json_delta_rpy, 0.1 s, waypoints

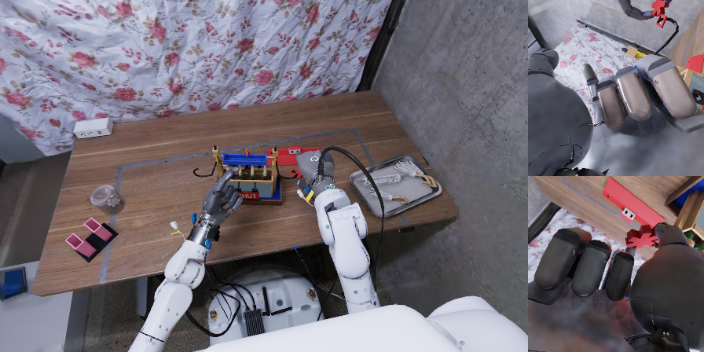R 469 -158 228, 39 -11 -92, -85 34 -40, 34, tips -46 -134 237, -48 -183 242, -20 -140 138, -1 -142 133, 16 -150 128. L 461 43 290, 9 -74 67, 71 -43 -56, 31, tips -86 141 213, -84 185 218, -43 153 124, -25 150 119, -9 162 112. Camera 41 38 878, 56 -10 -83, -18 -98 0

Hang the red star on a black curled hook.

{"right": {"position": {"x": -0.2, "y": -12.2, "z": -6.0}, "rotation": {"roll": 6.6, "pitch": 1.4, "yaw": 0.2}, "grip": 0.00, "thumb": {"thumb_x": -0.4, "thumb_y": 1.0, "thumb_z": 0.3}, "index": {"index_x": 0.5, "index_y": 1.0, "index_z": -0.2}, "middle": {"middle_x": -0.1, "middle_y": -0.1, "middle_z": -0.1}, "ring": {"ring_x": 0.1, "ring_y": 0.1, "ring_z": 0.2}}, "left": {"position": {"x": -0.1, "y": 0.3, "z": -0.6}, "rotation": {"roll": 0.2, "pitch": -0.5, "yaw": -0.3}, "grip": 0.35, "thumb": {"thumb_x": 0.4, "thumb_y": 0.7, "thumb_z": -0.2}, "index": {"index_x": 0.5, "index_y": -1.0, "index_z": -0.2}}}
